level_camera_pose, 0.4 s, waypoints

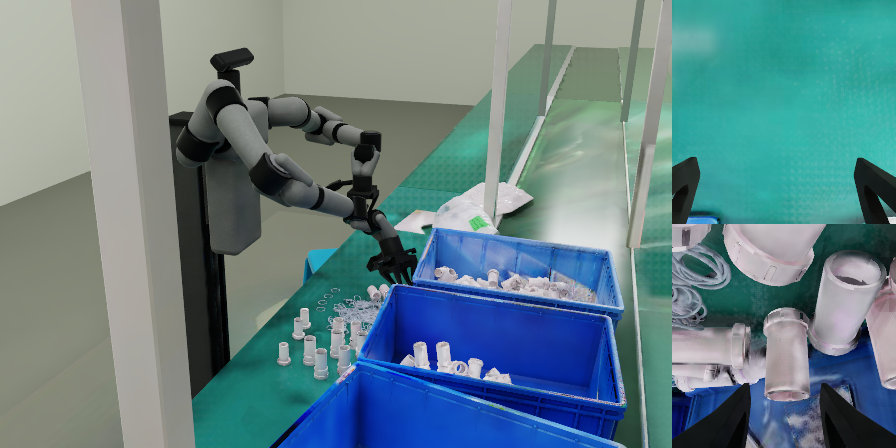R 182 790 1687, 33 83 -44, 80 0 60, 39. L 77 708 1989, 1 100 -1, 32 1 95, 89. Camera 848, 0 34 94, 100 0 0
R545698672533583456580500560039 L519677747501600499532501595089

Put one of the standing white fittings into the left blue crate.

R546701671533584456580500560039
